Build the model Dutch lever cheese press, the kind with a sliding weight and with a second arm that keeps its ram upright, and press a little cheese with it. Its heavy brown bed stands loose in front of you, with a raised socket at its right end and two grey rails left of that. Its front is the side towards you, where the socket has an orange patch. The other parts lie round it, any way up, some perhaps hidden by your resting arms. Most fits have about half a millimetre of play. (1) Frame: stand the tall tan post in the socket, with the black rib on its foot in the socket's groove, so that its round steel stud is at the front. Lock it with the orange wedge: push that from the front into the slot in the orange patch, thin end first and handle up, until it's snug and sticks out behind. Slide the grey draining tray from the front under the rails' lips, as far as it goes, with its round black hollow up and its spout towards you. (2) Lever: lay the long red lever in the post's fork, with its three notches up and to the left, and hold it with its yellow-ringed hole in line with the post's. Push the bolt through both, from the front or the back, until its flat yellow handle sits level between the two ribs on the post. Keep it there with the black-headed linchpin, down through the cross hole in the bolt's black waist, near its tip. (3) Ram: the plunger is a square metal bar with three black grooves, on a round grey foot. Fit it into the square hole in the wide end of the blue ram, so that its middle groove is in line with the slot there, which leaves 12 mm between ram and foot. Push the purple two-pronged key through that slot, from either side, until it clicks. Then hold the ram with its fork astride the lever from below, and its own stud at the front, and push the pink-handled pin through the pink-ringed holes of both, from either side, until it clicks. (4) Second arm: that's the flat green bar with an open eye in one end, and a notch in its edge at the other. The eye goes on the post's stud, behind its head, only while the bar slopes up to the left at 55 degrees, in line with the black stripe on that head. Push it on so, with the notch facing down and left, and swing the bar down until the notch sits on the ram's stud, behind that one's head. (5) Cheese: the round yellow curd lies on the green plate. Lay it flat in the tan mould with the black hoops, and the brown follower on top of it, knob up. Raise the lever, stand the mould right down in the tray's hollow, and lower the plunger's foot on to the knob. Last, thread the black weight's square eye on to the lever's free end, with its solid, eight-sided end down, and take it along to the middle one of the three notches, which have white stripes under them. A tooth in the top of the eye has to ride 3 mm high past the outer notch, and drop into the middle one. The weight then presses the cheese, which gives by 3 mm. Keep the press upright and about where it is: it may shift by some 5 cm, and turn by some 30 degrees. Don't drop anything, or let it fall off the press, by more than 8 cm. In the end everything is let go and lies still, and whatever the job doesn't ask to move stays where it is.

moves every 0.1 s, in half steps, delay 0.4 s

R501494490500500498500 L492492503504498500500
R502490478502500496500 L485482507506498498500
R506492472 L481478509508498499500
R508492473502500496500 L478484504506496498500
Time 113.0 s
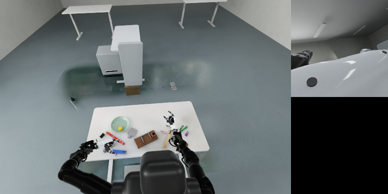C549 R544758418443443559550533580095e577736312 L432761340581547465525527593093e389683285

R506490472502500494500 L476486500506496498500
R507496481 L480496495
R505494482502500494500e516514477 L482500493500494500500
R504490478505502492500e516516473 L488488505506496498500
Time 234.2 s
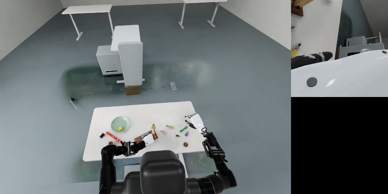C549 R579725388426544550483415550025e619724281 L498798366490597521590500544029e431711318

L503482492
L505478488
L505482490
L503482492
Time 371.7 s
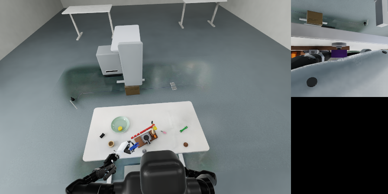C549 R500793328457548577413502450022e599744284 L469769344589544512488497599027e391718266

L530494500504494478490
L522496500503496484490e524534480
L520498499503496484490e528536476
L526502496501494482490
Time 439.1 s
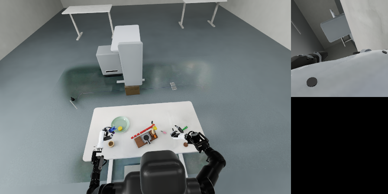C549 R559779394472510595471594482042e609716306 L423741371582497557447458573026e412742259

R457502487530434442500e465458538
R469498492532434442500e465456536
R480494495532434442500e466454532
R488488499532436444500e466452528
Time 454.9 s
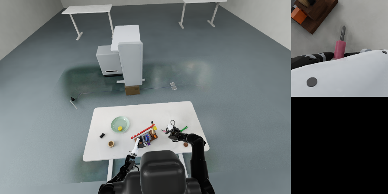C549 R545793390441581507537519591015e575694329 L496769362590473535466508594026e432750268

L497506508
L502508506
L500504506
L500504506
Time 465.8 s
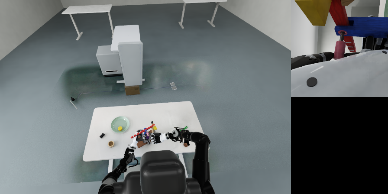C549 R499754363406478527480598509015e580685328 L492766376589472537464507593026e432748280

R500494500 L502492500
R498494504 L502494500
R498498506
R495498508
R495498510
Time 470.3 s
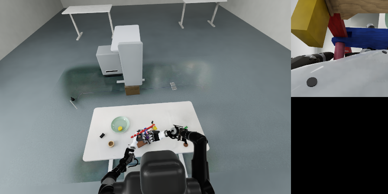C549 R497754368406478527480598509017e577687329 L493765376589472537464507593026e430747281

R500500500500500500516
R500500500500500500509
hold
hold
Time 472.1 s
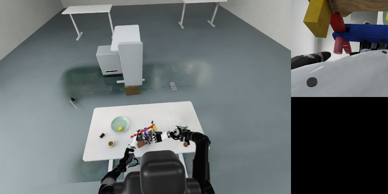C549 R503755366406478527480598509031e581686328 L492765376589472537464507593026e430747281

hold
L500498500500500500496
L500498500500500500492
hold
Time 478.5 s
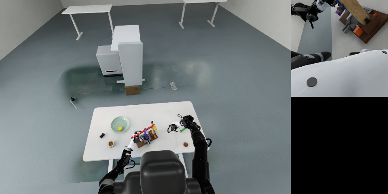C549 R548772380419542460499568574032e580691328 L486768373588471537463506593041e427747278

R535512519523478484500
R537512517523478484500
R537514517523478484500
R537514515523478484500
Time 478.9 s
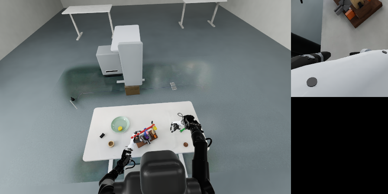C549 R557775384432560457494554584032e580690328 L486768373588471537463506593041e427747278

R539516517523478482500
R539516515523478484500
R537514515523478484500
R539518513521478482500
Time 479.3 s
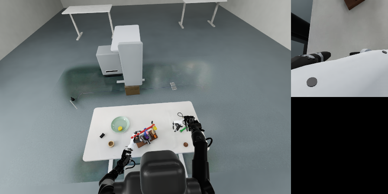C549 R565778388448575459485540591032e580690328 L486768373588471537463506593041e427747278

R539518513523478484500
R537520513523478484500e516508495
R541522511521480482500
R541522513521480484500
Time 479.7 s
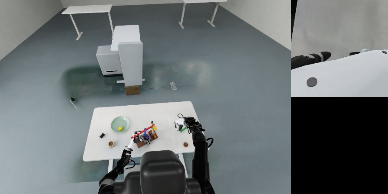C549 R572780392463586465475527593032e580690328 L486768373588471537463506593041e427747278

R541526511521480484500
R537526513521480484500
R533524511519482485500
R526518506513488489500
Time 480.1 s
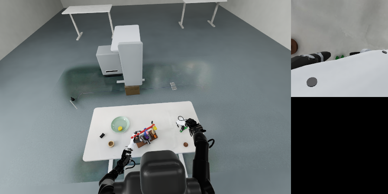C549 R579784396480595476462515591032e582691328 L486768373588471537463506593041e427747278

R518518503509492493500
R512516505508492495500
R512516501506494494500
R510514501504496496500
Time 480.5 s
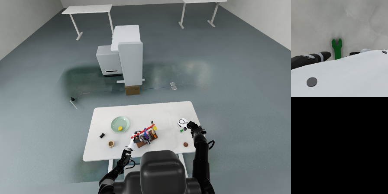C549 R587788399495599491449505586032e584697327 L486768373588471537463506593041e427747278

R508512503504494496500
R508512503504494496500
R508514503504496496500
R506510500
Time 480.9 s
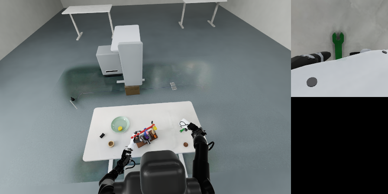C549 R590791400500600496445503584032e584700327 L486768373588471537463506593041e427747278

R502506498
hold
hold
hold
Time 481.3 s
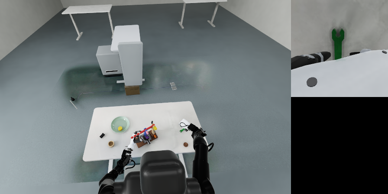C549 R591793401502600499443502582032e585704326 L486768373588471537463506593041e427747278

R502518500502498498500
R502536500
R500538496
R498530494
R498518498498500500486
R498512498498500502486
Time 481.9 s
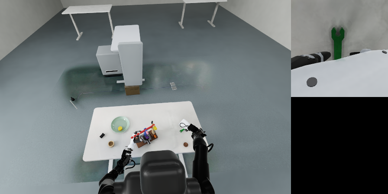C549 R591795401503600501442501582032e585706326 L486768373588471537463506593041e427747278

R500506498500500502489
R502506496500500500495
R500502500500500500484
R500502500500500500486
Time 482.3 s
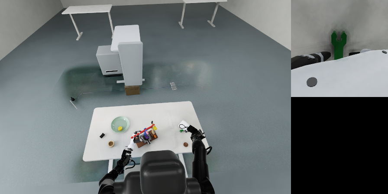C549 R591800401503600500442502581027e585714324 L486768373588471537463506593041e427747278

R500500500500500500492
R500500498500502500492
R500500498500502500492
R500488500
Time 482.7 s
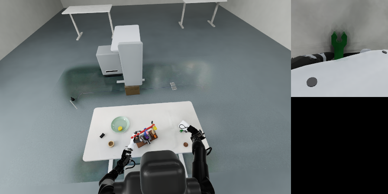C549 R591801401503600500442501581012e585715323 L486768373588471537463506593041e427747278

R500476500
R502460504
R501450508
R501464508
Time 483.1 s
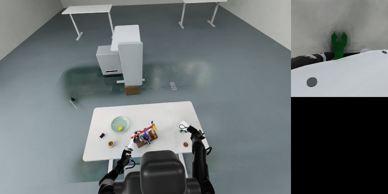C549 R591801401503600500442502582012e585713324 L486768373588471537463506593041e427747278

R501482508
R502496502
hold
hold
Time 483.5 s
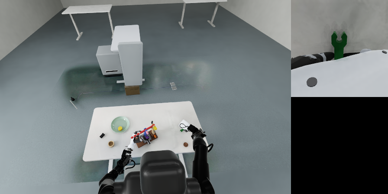C549 R591795400503600500442502581012e584706326 L486768373588471537463506593041e427747278

hold
R502496502
hold
hold
hold
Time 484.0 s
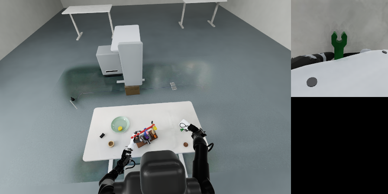C549 R591794401503600500442502582012e584704326 L486768373588471537463506593041e427747278

hold
L473502514502498506500e492496503
L404500551508488525500e475486514
L319492589513474543500e456472527
L260472602514464551500e443460534
L243452591512462551500e443456534
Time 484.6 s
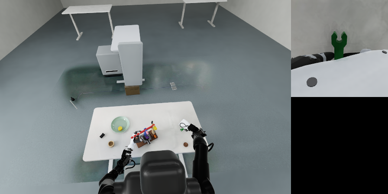C549 R591793401503600500442501582012e585704326 L485768374588472537463506593041e427746279

L273444565509468543500e452458528
L353458535504478526500e469470518
L441480514501492510500e487486509
L490494503
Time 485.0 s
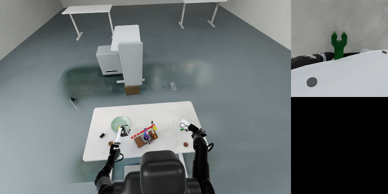C549 R591793401503600500442501582012e585704326 L447765391584493553446485583041e419742283

hold
hold
hold
hold
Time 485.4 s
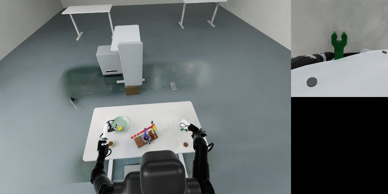C549 R591793401503600500442501582012e585704326 L421758397577505564439474575041e413736286

R503478486495504512492
R508456475492508523492
R512448477494514532492
R510454477493518534492
R508464475491520533492
R504468478491520533492
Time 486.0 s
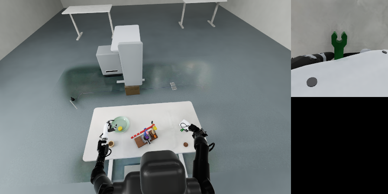C549 R591791398497600497443501582012e586701326 L421758397577505564440474575041e413736286

R501472480492520531492
R500472478492522531492e548484470
R496472480494522532492e549484468
R504476478494526530492
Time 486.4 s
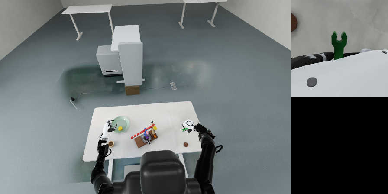C549 R592783393473596494455493589012e595694323 L421758397577505563440474575041e413736286

R498480478492526527492
R491478481492526529492
R489476483492526527492
R491480481492526525492e535488464
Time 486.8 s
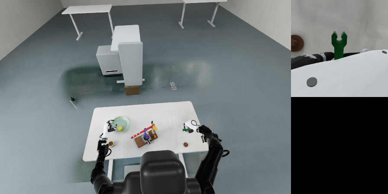C549 R591778388450587495471489595012e603691318 L422758397577505563440474575041e413736286

R487476483492528525492e537488463
R496484478490530525492
R490482479490530525492
R485480483490530523492
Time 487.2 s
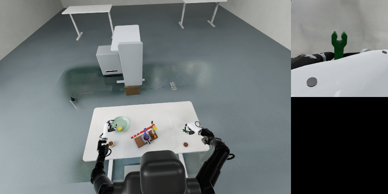C549 R588775384434575501491491599012e608687313 L421758397577505563440474575041e413736286

R483480485490530521492
R481478485490530521492
R479480484488530521492
R481480487487530519492
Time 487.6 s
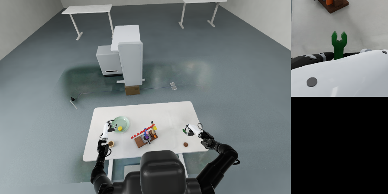C549 R586772379423562512514499599012e614685307 L421758397577505563440474575041e413736286

R479482486487530517492
R477480486487530517492
R473482486485530517492
R475482488483530517492
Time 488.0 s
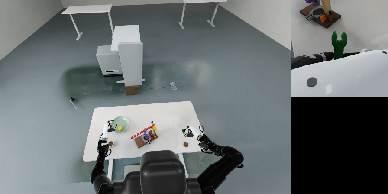C549 R582768375418552525536511593012e617682302 L421758397577505563440474575041e413736286

R473484488483528517492
R473484490483528515492
R471484488481526515492
R467484488479526516492
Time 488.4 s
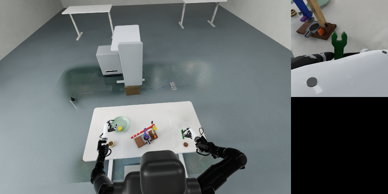C549 R577765372420546538554527580012e618679300 L421758397577505563440474575041e413736286

R467486491477524516492
R467488491477522514492
R468486494477522514492
R467488491477522516492
